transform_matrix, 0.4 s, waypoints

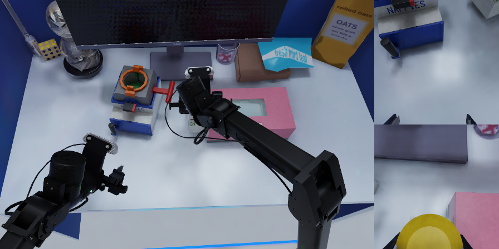R 470 -58 129, 71 -1 -71, -1 -100 0, 50. L 263 184 160, 64 -32 -70, -45 -89 0, 59. Camera 7 20 851, 46 -5 -89, -6 -100 2
right matrix: 0.708 -0.011 0.706 0.470 -0.007 -1.000 -0.009 -0.058 0.706 0.001 -0.708 0.129; gripper: 0.050
left matrix: 0.625 -0.451 0.637 0.263 -0.319 -0.893 -0.319 0.184 0.713 -0.003 -0.701 0.160; gripper: 0.059

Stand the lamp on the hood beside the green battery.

right matrix: 0.705 -0.008 0.709 0.470 -0.005 -1.000 -0.007 -0.057 0.709 0.001 -0.705 0.119; gripper: 0.037
left matrix: 0.625 -0.451 0.638 0.263 -0.318 -0.893 -0.319 0.184 0.713 -0.004 -0.701 0.160; gripper: 0.060
